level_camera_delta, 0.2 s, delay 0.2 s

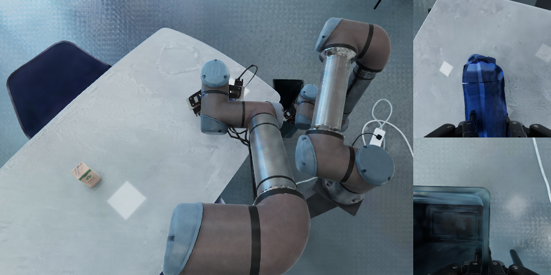R 460 1397 728, 0 100 7, -1 7 -100, 6. L 36 927 550, 4 96 27, -14 27 -95, 34. Camera 1740, 0 91 41, 100 0 0

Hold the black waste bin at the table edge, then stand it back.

R467345546500457500494 L500500500500500500467
